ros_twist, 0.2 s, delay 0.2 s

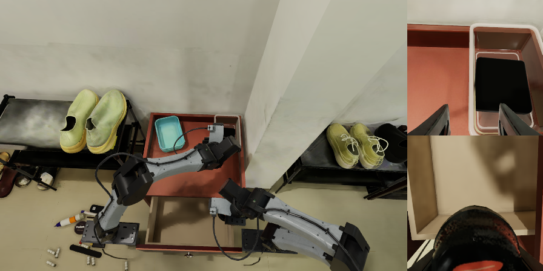R 80 -142 443, 0 26 -96, 100 -2 0, 50. L 375 -84 498, 81 -3 -58, 2 -100 7, 41. Camera -103 -37 1345, 50 0 -86, 5 -100 2

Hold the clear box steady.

right_twist: {linear: {x: -0.028, y: 0.152, z: -0.174}, angular: {x: -0.33, y: 0.02, z: 0.03}}
right_gripper: {position: 0.045}
left_twist: {linear: {x: 0.031, y: -0.012, z: -0.108}, angular: {x: 0.01, y: 0.01, z: 0.00}}
left_gripper: {position: 0.040}
